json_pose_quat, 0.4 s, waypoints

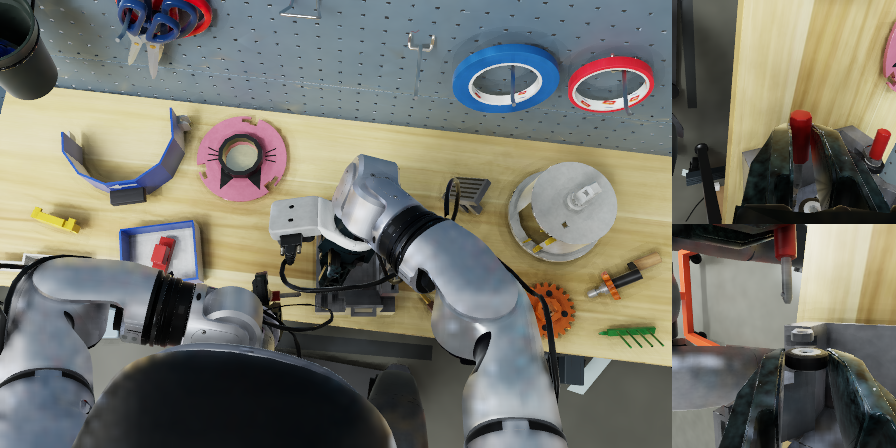R 208 7 81, -51 25 -83, 86 12 -49, 23. L 173 80 73, 45 4 -89, 87 20 45, 11. Camera 105 -19 811, 23 3 -97, 14 -99 0
{"right": {"position": [0.208, 0.007, 0.081], "rotation": [0.282, -0.659, -0.692, 0.087], "gripper": 0.023}, "left": {"position": [0.173, 0.080, 0.073], "rotation": [0.166, 0.612, 0.755, 0.163], "gripper": 0.011}}

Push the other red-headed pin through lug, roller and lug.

{"right": {"position": [0.208, 0.007, 0.080], "gripper": 0.000}, "left": {"position": [0.178, 0.072, 0.064], "rotation": [0.164, 0.629, 0.735, 0.195], "gripper": 0.000}}
